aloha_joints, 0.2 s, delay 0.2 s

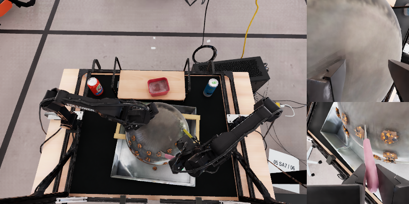R joints 36 95 85 -49 22 90, -195 -90 209, 2 62 -79, 52 -68 -52, 11. L joints -9 100 92 -52 -19 -120, -18 24 206, 25 -52 -82, 35 -74 57, 49. Camera -294 -9 1026, 40 2 -91, 3 -100 -1
[-0.165, 1.747, 1.598, -0.909, -0.333, -2.089, 0.61, 0.635, 1.654, 1.487, -0.858, 0.386, 1.564, 0.14]

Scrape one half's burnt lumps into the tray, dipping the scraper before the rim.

[-0.162, 1.761, 1.608, -0.924, -0.325, -2.090, 0.62, 0.657, 1.656, 1.482, -0.832, 0.422, 1.530, 0.00]
